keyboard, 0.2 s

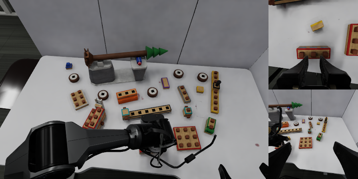R 274 458 75, -3 42 91, 100 2 2, 100. L 69 636 184, -1 99 12, 100 0 7, 27. Camera 697, 0 82 57, 100 0 0

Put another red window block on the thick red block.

L> f5 s1 x1
